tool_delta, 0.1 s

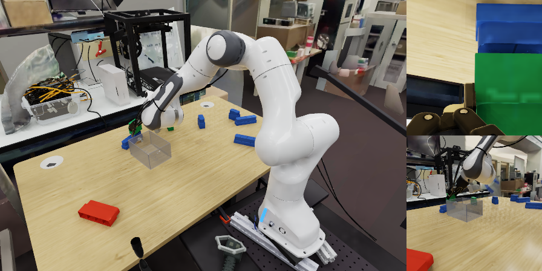R -343 610 1018, -63 71 31, -43 0 -90, 63. Camera 693, 0 55 84, 100 0 0

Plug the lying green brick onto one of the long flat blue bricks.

R503501506500499501460
